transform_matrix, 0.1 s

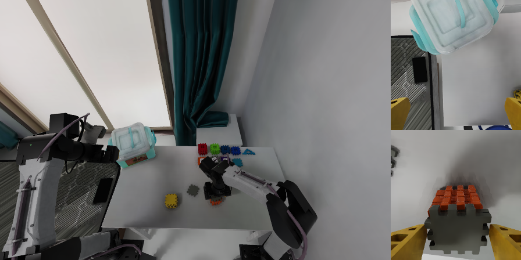R 225 -110 63, 0 1 -100, 20 -98 -1, 59. L 274 352 320, 49 0 -87, -2 -100 -2, 94. Camera -56 -26 840, 67 3 -75, 4 -100 -1
right matrix: 0.981 0.195 -0.003 0.225 0.195 -0.981 0.009 -0.110 -0.001 -0.009 -1.000 0.063; gripper: 0.059
left matrix: 0.871 -0.020 0.491 0.274 -0.025 -1.000 0.004 0.352 0.490 -0.016 -0.871 0.320; gripper: 0.094

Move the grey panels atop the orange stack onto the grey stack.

right gripper: 0.040
left matrix: 0.871 -0.020 0.491 0.274 -0.025 -1.000 0.004 0.352 0.491 -0.016 -0.871 0.320
